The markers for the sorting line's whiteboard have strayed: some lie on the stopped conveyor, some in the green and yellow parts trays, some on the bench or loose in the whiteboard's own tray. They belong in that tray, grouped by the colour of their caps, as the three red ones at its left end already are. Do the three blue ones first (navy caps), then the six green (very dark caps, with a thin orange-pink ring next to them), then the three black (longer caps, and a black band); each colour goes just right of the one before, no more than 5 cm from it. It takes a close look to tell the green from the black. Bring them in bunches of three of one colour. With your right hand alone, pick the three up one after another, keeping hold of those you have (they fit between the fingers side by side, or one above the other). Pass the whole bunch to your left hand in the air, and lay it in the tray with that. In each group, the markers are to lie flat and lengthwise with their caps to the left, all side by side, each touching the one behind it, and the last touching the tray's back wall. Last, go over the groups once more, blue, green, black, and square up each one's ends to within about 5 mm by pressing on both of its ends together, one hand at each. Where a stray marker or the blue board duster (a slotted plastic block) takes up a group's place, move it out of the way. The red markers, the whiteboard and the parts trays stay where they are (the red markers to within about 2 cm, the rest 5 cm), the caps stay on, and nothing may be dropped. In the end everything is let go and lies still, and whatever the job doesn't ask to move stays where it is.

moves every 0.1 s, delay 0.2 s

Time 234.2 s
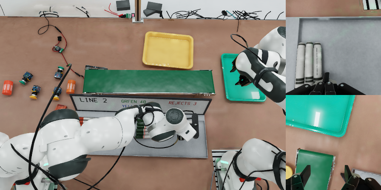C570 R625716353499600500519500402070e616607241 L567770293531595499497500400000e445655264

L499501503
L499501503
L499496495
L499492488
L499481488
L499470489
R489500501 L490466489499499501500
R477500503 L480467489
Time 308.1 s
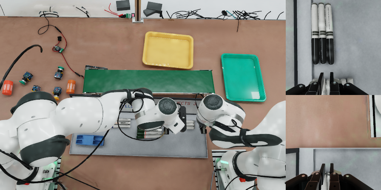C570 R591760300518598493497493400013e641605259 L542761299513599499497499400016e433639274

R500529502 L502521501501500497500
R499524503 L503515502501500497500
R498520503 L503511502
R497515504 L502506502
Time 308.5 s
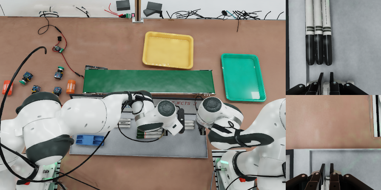C570 R591766299518598493496493400013e635605262 L541768299512599498497498400016e434641274

R496512505 L502504502
R496509505 L502502502
R496508505 L502502502
R496508506 L502502502
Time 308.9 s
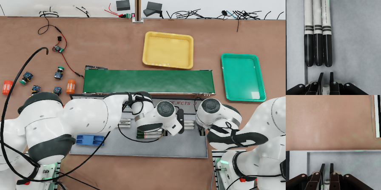C570 R592768298519598492496493400013e630606264 L541770299513599498497498400016e435642275

R496508506 L502502502
R497507506 L501502502
R499506505 L499502501
R500504504 L498501501
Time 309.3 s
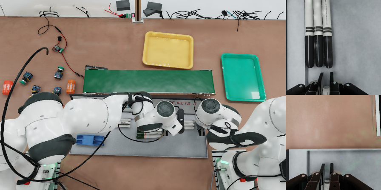C570 R591769298518598492496493400013e629606265 L542770299514599498497498400016e435643275

R500501502 L497500501
L497500501
R500498499 L497499500
R500498498 L497499500
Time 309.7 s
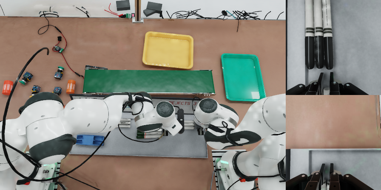C570 R591771300519598493496494400013e625607266 L542771299515599499497499400016e435643275

R500498498 L498499500
R500498498 L498498500
R500498498 L499498500
R500498498 L499498500
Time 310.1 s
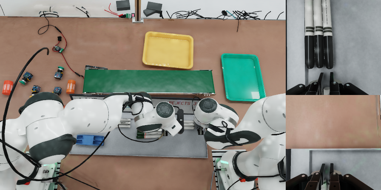C570 R591771300519598493496494400014e625607266 L542771299515599499496500400016e435643275

R500498498 L499498500
R500498498 L499498500
R497498499501500501500 L501498500
R494498499 L503498500501500498500
R492498500502500502500 L505499500
R490498500502500503500 L506499500501500497500
R490498499503500503500 L506500500
R491498499502501502500 L506500500501500498500
R494499497 L504501499
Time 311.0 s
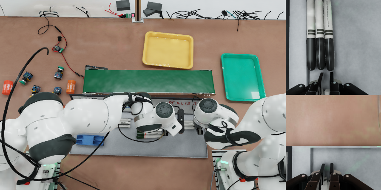C570 R589771301518598494497495400014e625607266 L543770299517599500497501400016e435643275

R496499497 L503501499
R496499497 L503501499
R496499497 L503501499
R496499497 L503501499
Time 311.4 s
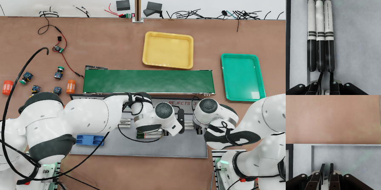C570 R588771301517598495497495400014e625607266 L544770300518598501497501400016e435643275

R496499497 L503501499
R496499497 L503501499
R496499497 L503501499
R496499498 L503501499
R496499500 L503501498
R496498501 L503501498
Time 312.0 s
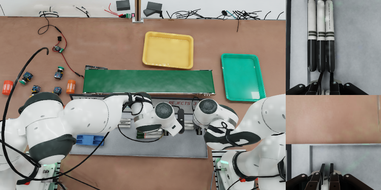C570 R588771300517598495495495400014e625607266 L544770300518598501497501400016e435643275

R497498501 L503500498
R497498501 L503500498
R497498502 L503500499
R497498502 L504500499
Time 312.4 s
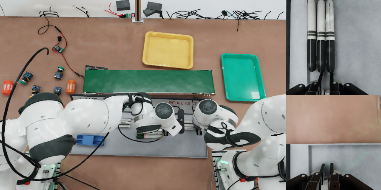C570 R588771300517598495495495400014e625607266 L544770300517598501497502400016e435643275

R497498502 L504500499
R497498502 L504500499
R497498502 L504500499
R498498503 L501500500
R498498503 L499500501499500501500
R498499503 L498500501
R499499504 L497500501
R499499504 L497500501
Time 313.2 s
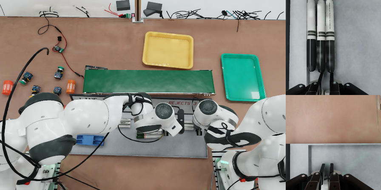C570 R588771300517598495496496400014e625607266 L544771300517598501497502400016e435643275

R499499504 L497500501
R500499504 L497499501
R500499504 L497499501
R503499503500500500500 L496499501
R505499503 L496499501498500502500
R508499503499500499500 L495499501
R511499502498500498500 L496499501
R512499502498500498500 L497498501
R513500501498500497500 L498498500
R513500501498500497500 L498498500
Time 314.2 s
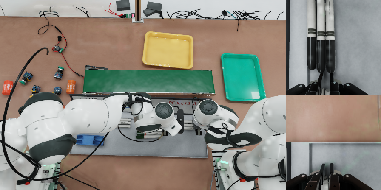C570 R587770300516599496496496400014e625607266 L543771300517599501497501400016e435643275

R513500501498500497500 L498498500
R514501501498500497500 L498498500
R514501501497500497500
R514501501497500497500
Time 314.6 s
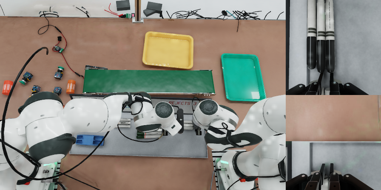C570 R587770300516599496496496400014e625607266 L542771300516599500497500400016e435643275

R512501501498500498500
R508500502
R504500502
R502500501
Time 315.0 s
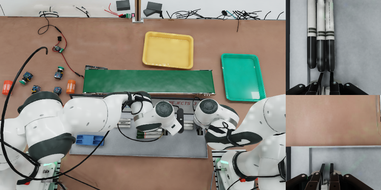C570 R590771300518598494495495400014e626607266 L542770300516599499497500400016e435643275

hold
hold
hold
R499500499 L499501500
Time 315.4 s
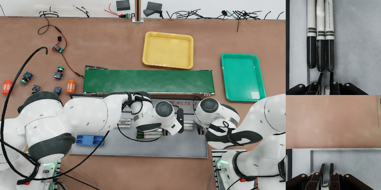C570 R591771300518598494496494400014e626607266 L542770300516599499497500400016e435643275

R500500497499500499500 L498501500500500501500
R500500497 L497501500
R499500497 L497501500
R498500498
R498500498
R498500498
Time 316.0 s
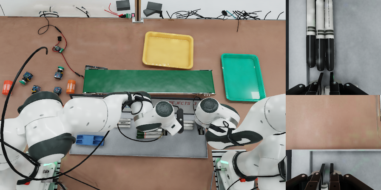C570 R591771300519598493496494400014e626606266 L542770300515599499497499400016e435643275

R498500498
R497500498
R497500498
R497500498
R497500498
R498500498
R498500499
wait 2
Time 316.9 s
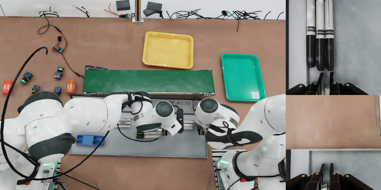C570 R591770300519598493496493400014e626606266 L542770300515599499497499400016e435643275

hold
R498500501 L503500500
R496500502501500501500 L506499500501500498500
R495500502 L510499500501500497500
R494500503502500502500 L513499500502500495500
